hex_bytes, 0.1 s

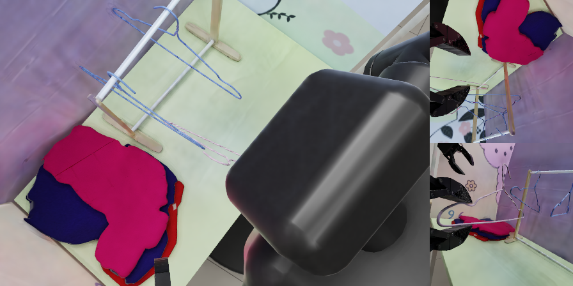R 177 817 64, -99 12 -1, 11 95 28, 46. L -107 656 -131, -20 59 78, 11 -78 62, 62. Camera 1012, 0 98 19, 100 0 0

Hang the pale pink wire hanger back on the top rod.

8927CF883847833841FFF8088058017FD807805691
